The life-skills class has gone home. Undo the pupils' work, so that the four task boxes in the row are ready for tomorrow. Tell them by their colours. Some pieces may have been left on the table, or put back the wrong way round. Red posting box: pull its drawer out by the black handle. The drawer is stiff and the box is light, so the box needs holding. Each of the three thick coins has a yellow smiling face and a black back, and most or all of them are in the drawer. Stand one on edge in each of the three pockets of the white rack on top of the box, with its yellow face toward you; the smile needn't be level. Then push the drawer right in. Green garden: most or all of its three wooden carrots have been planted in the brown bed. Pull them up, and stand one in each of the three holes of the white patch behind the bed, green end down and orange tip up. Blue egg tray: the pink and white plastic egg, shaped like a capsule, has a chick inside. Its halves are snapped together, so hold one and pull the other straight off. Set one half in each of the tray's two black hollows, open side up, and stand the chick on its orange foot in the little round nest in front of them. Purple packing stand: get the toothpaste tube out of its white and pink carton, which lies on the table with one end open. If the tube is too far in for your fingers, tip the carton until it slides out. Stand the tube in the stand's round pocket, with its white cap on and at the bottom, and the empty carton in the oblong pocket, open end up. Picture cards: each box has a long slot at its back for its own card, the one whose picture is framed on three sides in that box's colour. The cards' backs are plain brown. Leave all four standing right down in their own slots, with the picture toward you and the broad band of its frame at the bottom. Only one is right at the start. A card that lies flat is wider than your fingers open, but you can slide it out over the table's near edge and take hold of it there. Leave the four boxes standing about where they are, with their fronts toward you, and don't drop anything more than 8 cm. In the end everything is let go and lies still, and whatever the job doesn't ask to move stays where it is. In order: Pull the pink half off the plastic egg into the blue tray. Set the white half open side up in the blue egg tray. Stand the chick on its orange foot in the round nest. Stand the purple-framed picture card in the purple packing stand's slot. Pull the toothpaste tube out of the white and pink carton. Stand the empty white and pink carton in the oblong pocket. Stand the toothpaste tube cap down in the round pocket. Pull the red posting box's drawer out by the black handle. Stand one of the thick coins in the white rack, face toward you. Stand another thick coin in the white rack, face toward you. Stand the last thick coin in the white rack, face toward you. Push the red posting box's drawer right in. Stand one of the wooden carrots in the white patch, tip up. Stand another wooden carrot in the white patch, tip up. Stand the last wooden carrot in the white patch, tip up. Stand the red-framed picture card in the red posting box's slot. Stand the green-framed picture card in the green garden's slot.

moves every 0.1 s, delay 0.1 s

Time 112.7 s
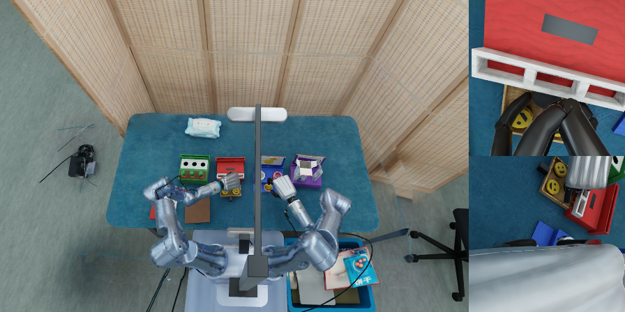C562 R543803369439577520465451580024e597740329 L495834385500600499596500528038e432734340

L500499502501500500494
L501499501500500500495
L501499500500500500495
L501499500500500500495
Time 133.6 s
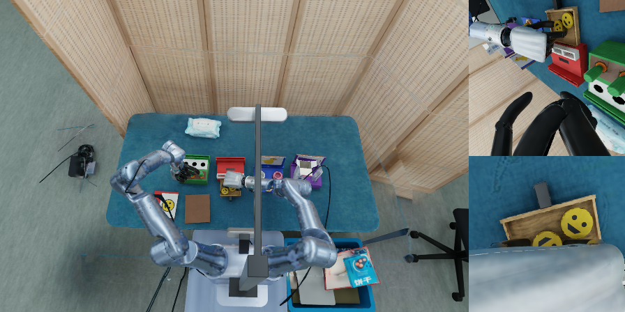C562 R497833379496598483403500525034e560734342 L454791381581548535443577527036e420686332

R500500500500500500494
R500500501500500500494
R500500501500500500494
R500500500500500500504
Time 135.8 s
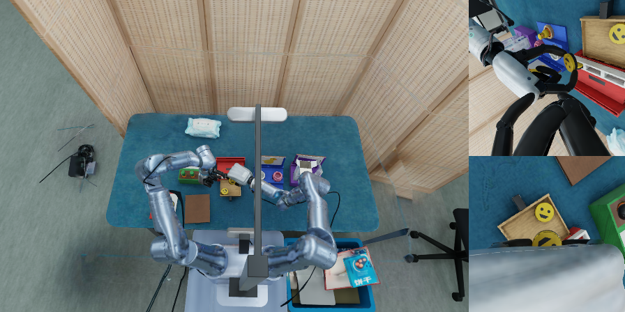C562 R497810380461592494420469552034e576729342 L487791377581547536443578526030e436687340

R499481500500513514500 L505502500
R499481501500512514500
R499484501501511512500
R499488501501508508500
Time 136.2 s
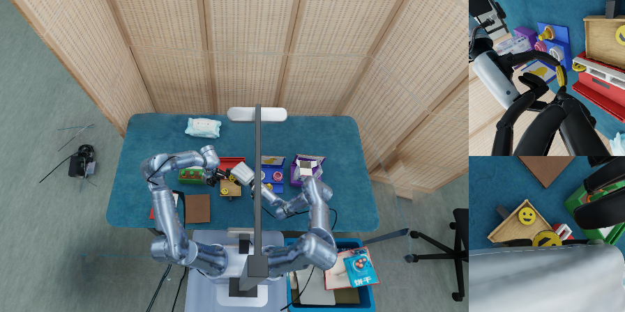C562 R497803381444583503438455564034e579736339 L489792377581547535443578526030e439689342

R499490500500506507500
R500491501500506507500
R500492500500506506500
R499492500500505505500
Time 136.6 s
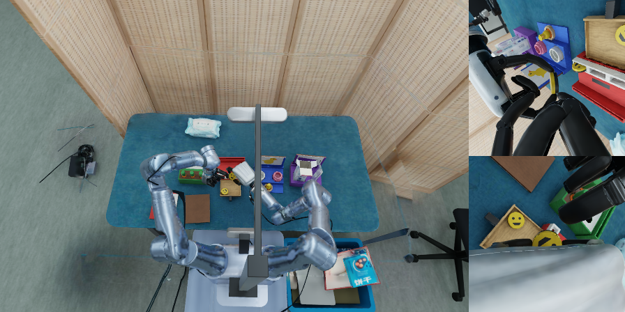C562 R497799381437577510449449569034e580741337 L489792377581547535443578526030e439689342

R499494500500503504500
R500495500501503504500e503508495
R500494500501504504500
R499494501500504504500
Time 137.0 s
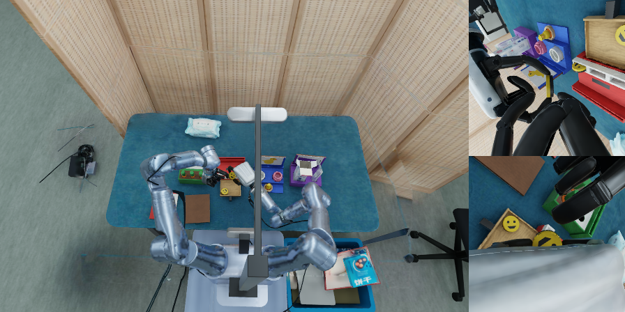C562 R497796381433573514456446572034e580744335 L489792377581547535443578526030e439689342

R499496500500502503500
hold
hold
hold
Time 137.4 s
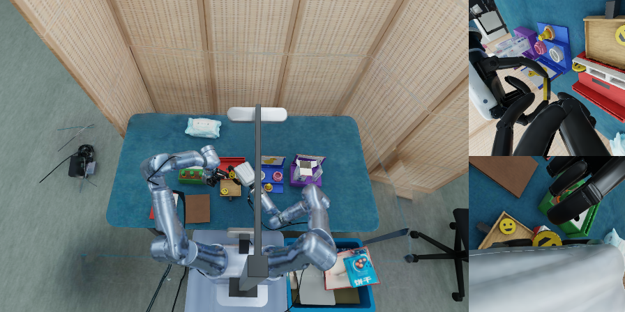C562 R497795381431571516459445573034e580745334 L489792377581547535443578526030e440690342

hold
L504503502
L508505504
L509505504500500501500
L507504503
L506503502
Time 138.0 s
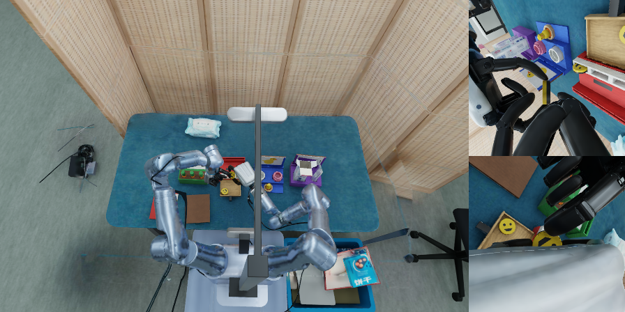C562 R497795381431571516459445573034e580746334 L492794379580548536442577526030e442691343

L505503502
L506503502
L506504502
L504502502
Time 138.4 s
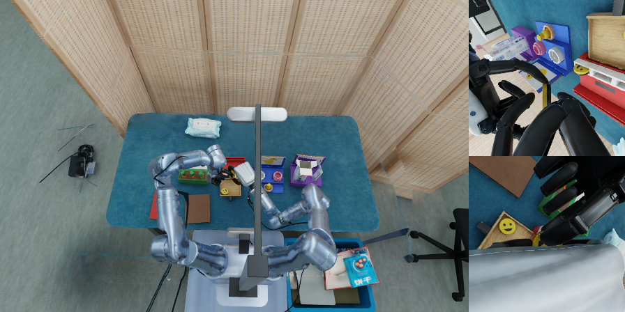C562 R497795381431571516459445573034e580746334 L494795380580548536442577526030e444693344

L502501501
hold
L501500499500501500473
L501499500500501500473
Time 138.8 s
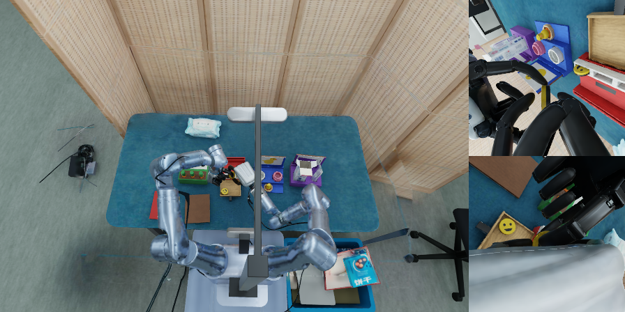C562 R497795381431571516459445573034e580746334 L495796380580548536442577526020e445693344

hold
hold
hold
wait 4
R500500500500500499523
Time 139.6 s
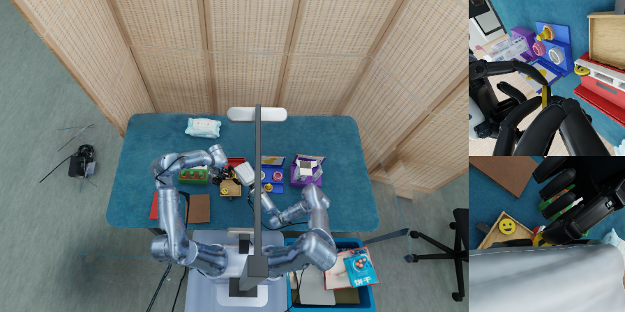C562 R497795381431571516459444572034e580746334 L495795380580548535442577526010e445693344

R500500500500500499523
R500500501500500500512
R500499501500500500505
hold
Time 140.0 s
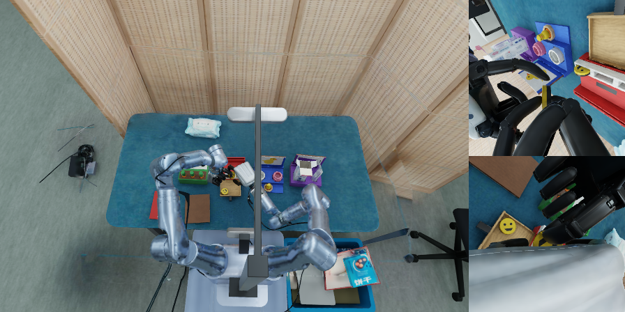C562 R497795381432571516459445573045e580745334 L495795380580549535442577526010e445693344

hold
hold
R509490498 L498502502503503502496
R518481496 L497505503505507504496
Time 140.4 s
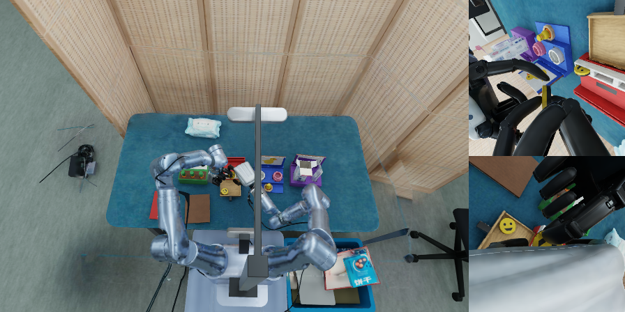C562 R497794381432571515459445573046e581744334 L495796380580549535442577527010e445693344

R529481495500502500500 L495506504507510505496
R533486492499502499500 L494507505508511505496
R531490492499502498500 L494506504507510505496
R532496492499504497500 L494505504506509505496
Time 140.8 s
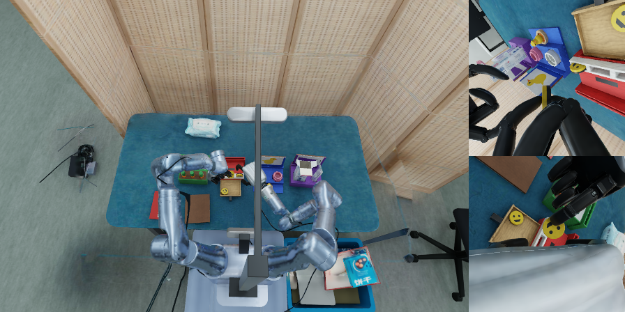C562 R510787378433573516459446574046e591738334 L493798382581551528442568544010e447693344

R534502490498505497500 L495506504506509504496
R535505488498505497500 L495507504507509504496
R523503492499503498500 L496505502505506503496
R523504492499503498500 L496504501504507504496
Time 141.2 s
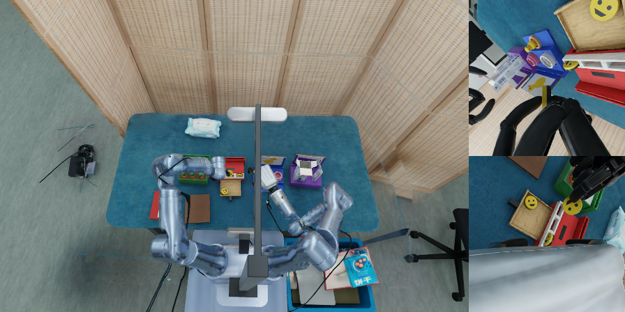C562 R521788374437575518462449577046e598735331 L491800384581553524444562555010e448692344

R530504490499504497500 L495505503506509505496
R537505489498506496500 L495506503507510505496
R524503493498504498500 L496505501504507503496
R523503493498503498500 L496505502504506503496
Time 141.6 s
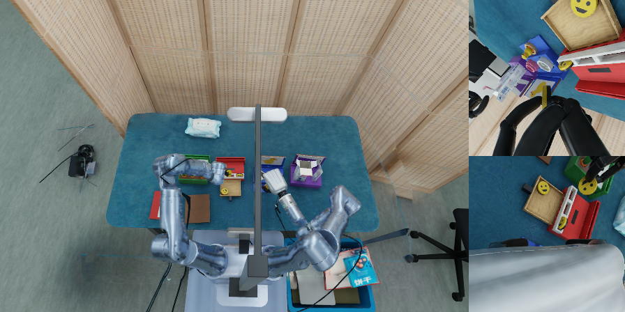C562 R533790370441578520465453581046e604734327 L490801385581556518448553567010e449693344

R529504490499504497500 L495506503506508504496
R536505489498506496500 L494507503506510505496
R524504492499504498500 L496505502504507504496
R524503492499503498500 L496505502504506504496
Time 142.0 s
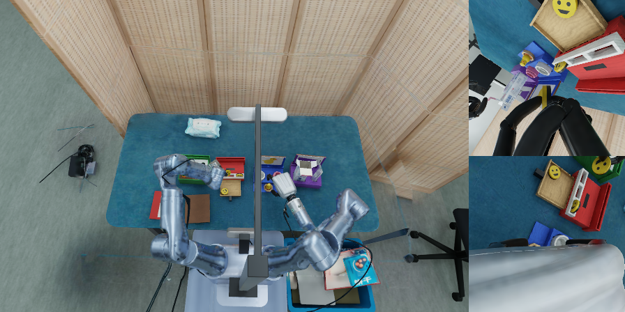C562 R543791367445581522467455583046e609732323 L489803387580558515453545576010e450694345

R530504489498504497500 L494506502506508504496
R536505489498505496500 L493506503507509505496
R523503492499503498500 L494505501504506504496
R524503492499504497500 L495505502504507504496
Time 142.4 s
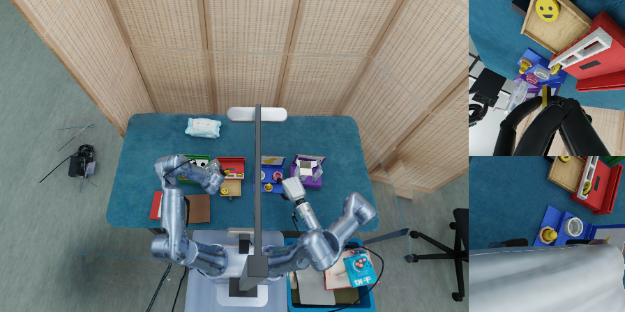C562 R555793363450583523470459586046e614729318 L487805388578562511460536584010e450696346

R530504490499505497500 L493506503506509505496
R535505489498505496500 L492508503507509505496
R532504490498504496500 L492509504508512506496
R529504491499504497500e511493484 L491510505510514508496
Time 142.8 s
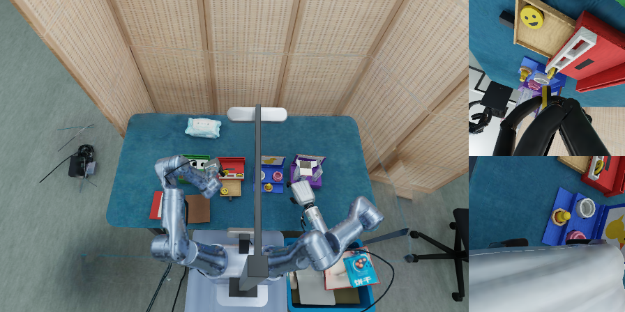C562 R566794359454586524473461588046e617727314 L486807390576565507469526591010e450699346

R517503494499502498500e508497488 L490510506511514508496
R506501498 L490510505510515508496
L490511506510515508496
L491513505509513507496
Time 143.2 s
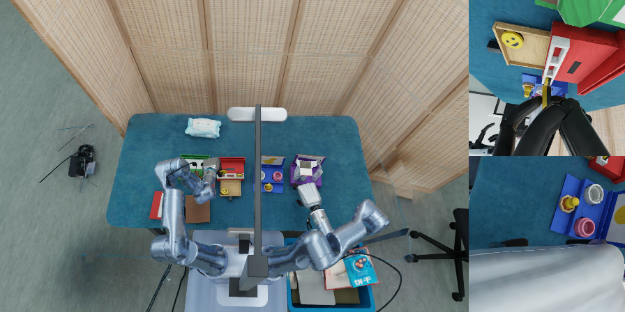C562 R572795357457587524475463589046e620725311 L482811393568573502490507599010e449707347

L493509502506508504496
L496508501502503502496
L498509501
L498510499501501501496e497512500
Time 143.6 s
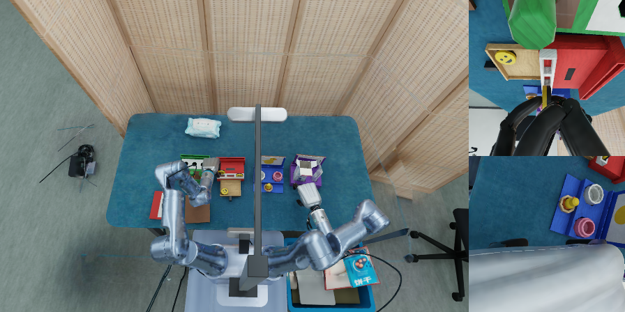C562 R572795357457587524475463589046e620725311 L481814394566575501497501600010e448712348

L497510499e496511499
L498508500
L499507500501501500496
L499508499
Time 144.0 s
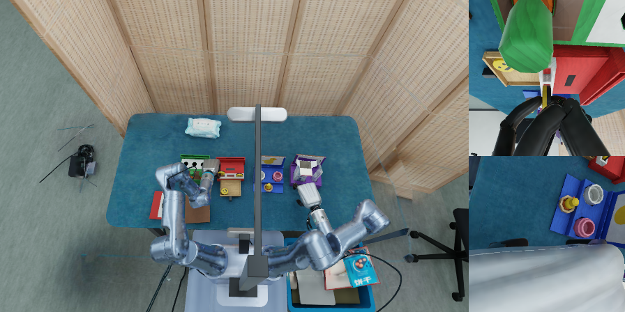C562 R572795357457587524475463589046e620725311 L481817394565576501498500600010e447716347

L498505500
L498502500
L498501500
L498501499
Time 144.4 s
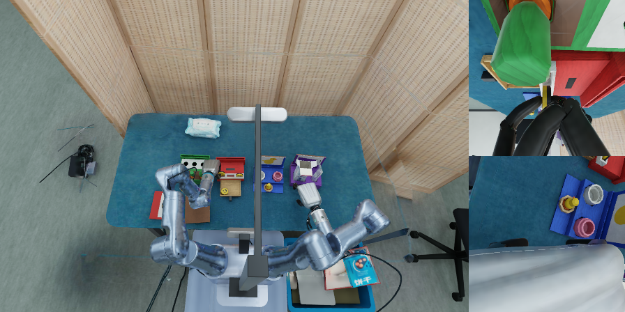C562 R572795357457587524475463589046e620725311 L481819394565576501499499600010e447718347

hold
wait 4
L500502500500499501496
L500504500500497501496
L501505500
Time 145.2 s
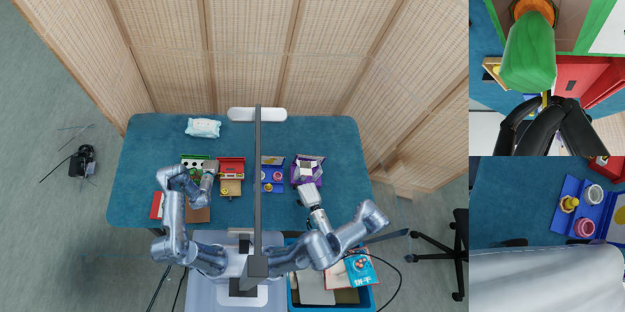C562 R572795357457587524475463589046e620725311 L480819394564576502497500600010e447718347

L501504501
L501505501
L501506501
L501507500
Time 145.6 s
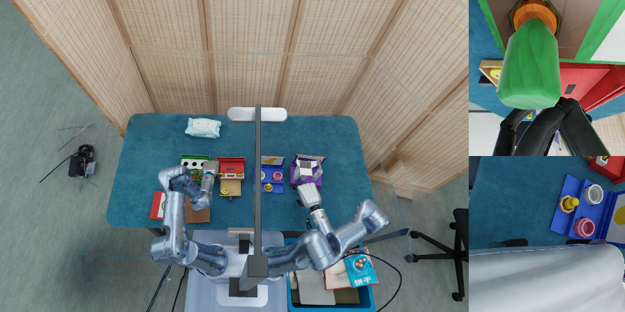C562 R572795357457587524475463589046e620725311 L480821394564576503496499600010e448720347

L500508499
L500505499
hold
hold
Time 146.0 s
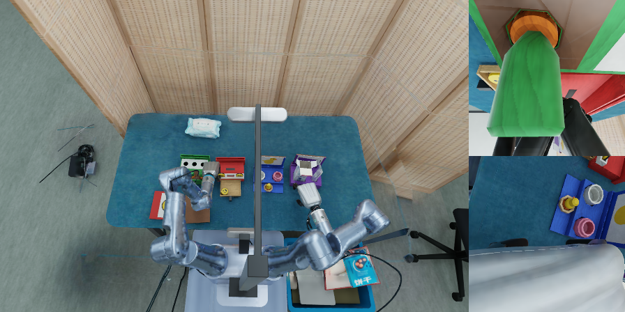C562 R572795357457587524475463589046e620725311 L480823394564577503496499600010e449722347

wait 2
L500500500500500500524
L500500500500500500524
L500500500500500500513
hold
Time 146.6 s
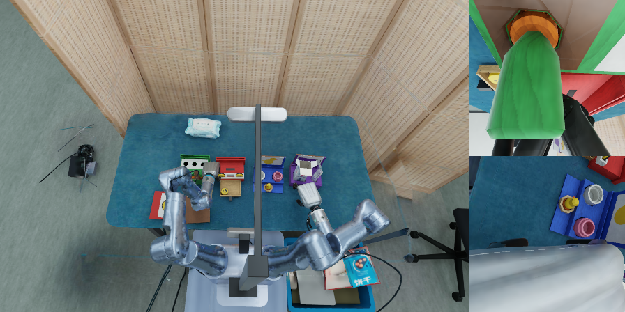C562 R572795357457587524475463589046e620725311 L480824394564577503496499600023e449722347

hold
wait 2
R486504503500498498500 L497488500
R473509505500495496500 L494475500
R464511506499492496493 L492470501500498499500
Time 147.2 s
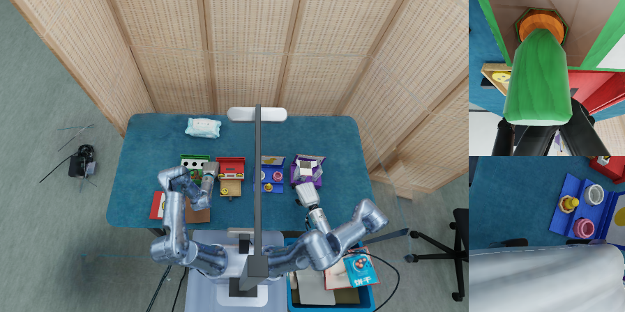C562 R569796358459588523472464589046e618726313 L479821393564577502496500600023e448719347

R465511507498492495493 L492473500498496498500
R465511507498493495500 L492475499497494498500
R477507504499495497500 L496483500498496499500
R477507503499495497493 L497490499497495498500
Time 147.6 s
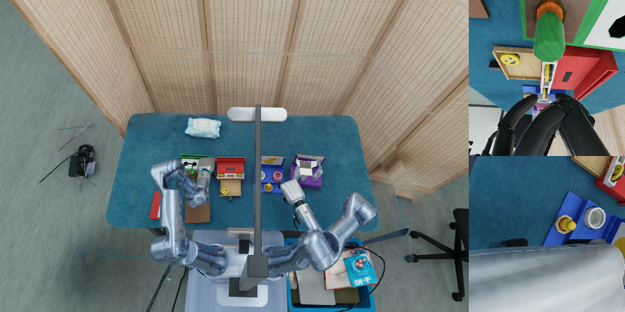C562 R555800361464591518460468586046e612730320 L476811393566575504490503599023e445709347

R472510506499494495494 L495492496494492496500
R463511506498492495500 L494490497494491496500
R476508504499495497500 L497493499496494498500
R477508504499495497493 L497493498496494497500
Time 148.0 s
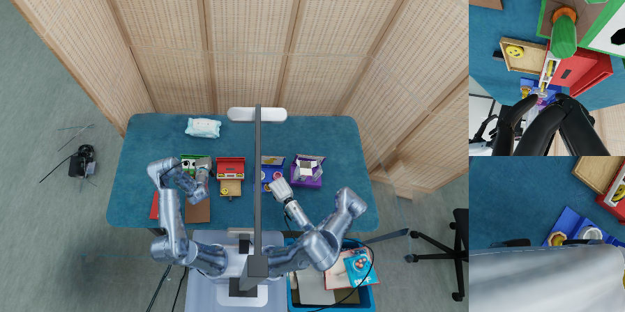C562 R544803363468594513450472582038e606732326 L473808392568573506480510597023e443702346

R473511507499494494493 L496492497495492496500
R464510507499492495500 L494490498494491496500
R476507504499495497500 L498493498496494498500
R477508504499495496494 L497493498496494497500
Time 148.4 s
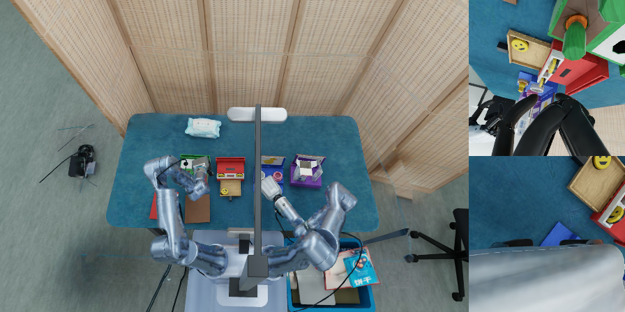C562 R533807366474596510442476578032e598733332 L471805391570571508470518594023e442697345

R472511506499494494494 L496492497494492496500
R465511506499493495500 L493490498494490496500
R477507504499495497500 L498492499497494497500
R477507505499495496493 L497493499496494497500
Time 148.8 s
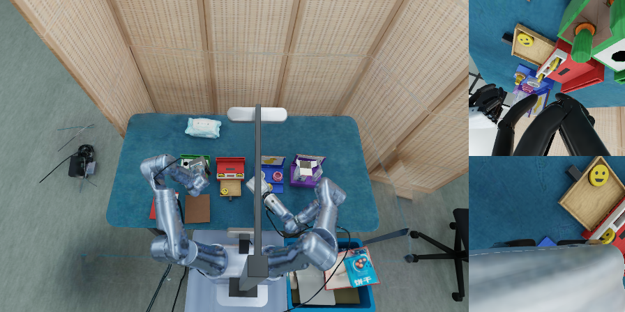C562 R521811368480598506433482572026e588733337 L468802390572568512460527588023e441691343

R472511507499494494493 L496492497494492497500
R464511506499492495500 L495489498495490496500
R477508504499495497500 L497493499497494497500e494493496
R477507504499495496494 L497493499496494497500
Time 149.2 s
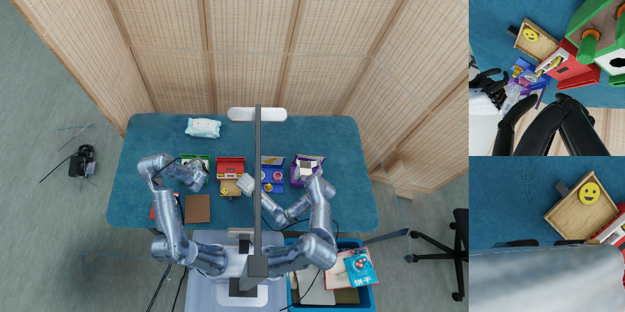C562 R510814371486599504426487566018e579732341 L466799388573566514453535581023e440686341

R472510506499494494494 L495492498494491496500
R464510506499492494500 L494490498494490496500
R477508504499495496500 L497492499497493497500
R479511504499495497500 L497492499497493497500
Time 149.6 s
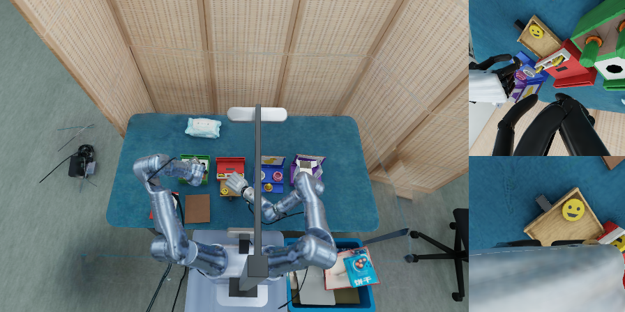C562 R500817373493600502421493560012e570731343 L463797387574565517446542573023e438684339

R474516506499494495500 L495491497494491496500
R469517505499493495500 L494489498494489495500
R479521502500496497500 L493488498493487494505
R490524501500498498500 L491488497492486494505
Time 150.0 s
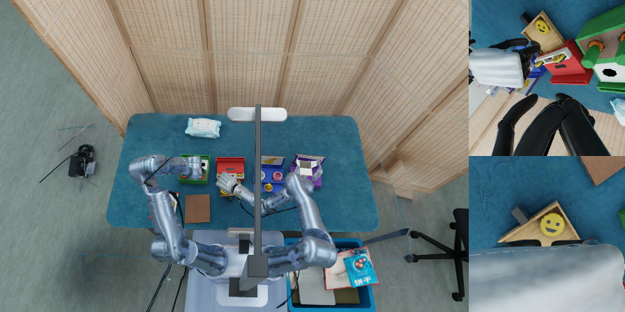C562 R490823376498600501416498554012e561732342 L460793386575563521440551562024e436681337

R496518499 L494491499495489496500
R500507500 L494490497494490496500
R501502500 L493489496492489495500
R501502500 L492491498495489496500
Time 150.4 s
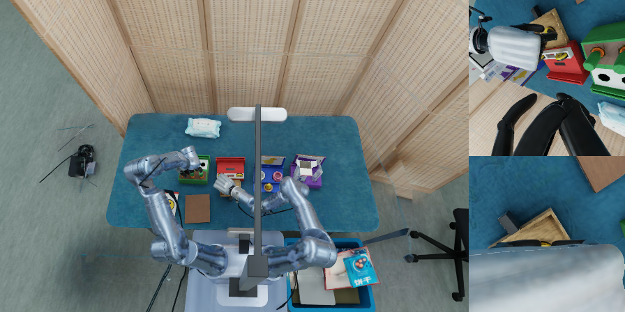C562 R487828376499600501415499553012e558736341 L457790384575561526435560546025e433680335

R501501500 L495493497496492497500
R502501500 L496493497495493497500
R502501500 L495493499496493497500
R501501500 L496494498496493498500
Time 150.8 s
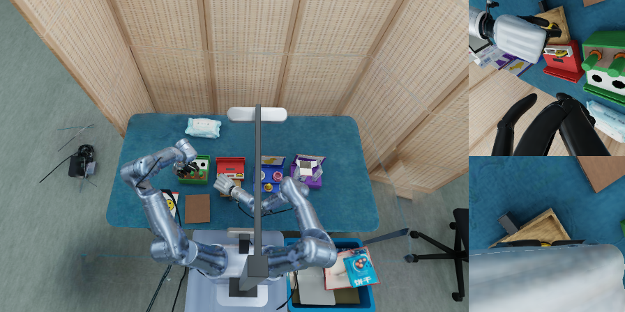C562 R488829376500600500415499553012e558736341 L454787383574559531433566534025e430680334

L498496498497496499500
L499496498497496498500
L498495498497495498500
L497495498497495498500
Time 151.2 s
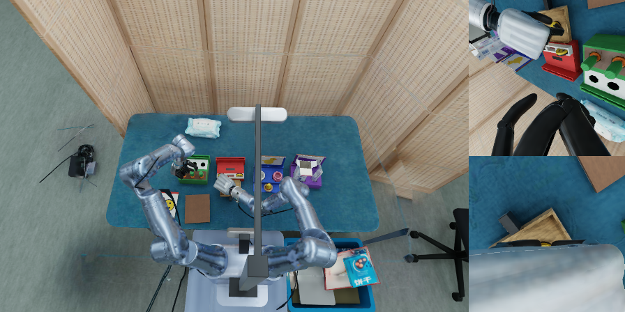C562 R488829376500600500415499553012e558736341 L453785383573559534432569525025e429681334

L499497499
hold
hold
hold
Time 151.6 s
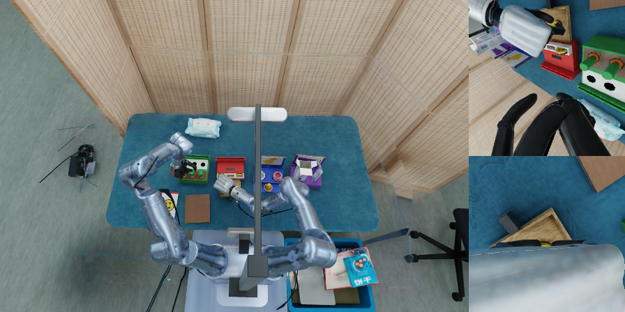C562 R488829376500600500415499553012e559736341 L452784382573559535432570522025e429681334

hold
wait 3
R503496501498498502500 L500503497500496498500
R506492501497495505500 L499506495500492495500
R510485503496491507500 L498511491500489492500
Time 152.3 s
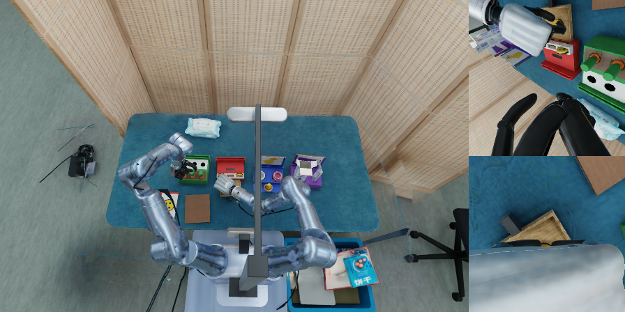C562 R488827376495600498414497550012e563734341 L452785381573557539434573519025e427681333

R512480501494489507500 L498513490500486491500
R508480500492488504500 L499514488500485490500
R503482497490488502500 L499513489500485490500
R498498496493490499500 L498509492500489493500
